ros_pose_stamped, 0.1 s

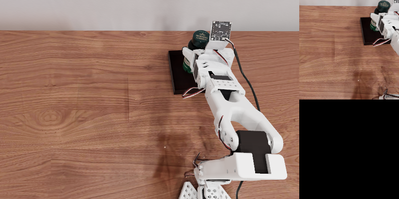R 303 -39 96, 87 -14 -48, -16 -99 0, 49. Camera 5 118 456, 44 -6 -89, -9 -100 2
pose: {position: {x: 0.3031, y: -0.0388, z: 0.0959}, orientation: {x: 0.856, y: -0.069, z: 0.510, w: 0.042}}
gripper: {position: 0.0494}

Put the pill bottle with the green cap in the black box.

pose: {position: {x: 0.3039, y: -0.0400, z: 0.0793}, orientation: {x: 0.857, y: -0.069, z: 0.508, w: 0.043}}
gripper: {position: 0.0075}
